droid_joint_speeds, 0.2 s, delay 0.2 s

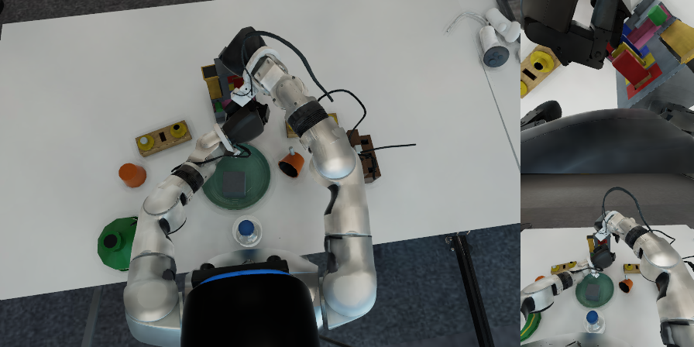R joints -87 -20 77 59 -24 -12 15, 457 -36 168, 15 -16 -98, 64 77 -3, 83, tips -30 34 121, -30 132 123, -53 48 55. L joints -54 13 -75 51 90 22 37, 436 -17 91, 90 0 -43, 0 -100 0, 7, tips 21 75 118, 26 99 116, 58 47 55. Camera 61 -17 725, 29 -3 -96, -10 -100 0

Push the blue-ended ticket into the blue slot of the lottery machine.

[-0.01, 0.02, 0.01, 0.08, 0.00, -0.06, -0.03, 0.06, 0.000, 0.000, 0.000, 0.000, 0.000, 0.000, 0.000, 0.000, 0.000, 0.00, 0.00, -0.01, -0.02, 0.01, 0.01, -0.03, 0.95, 0.000, 0.000, 0.000, 0.000, 0.000, 0.000, 0.000, 0.000, 0.000]
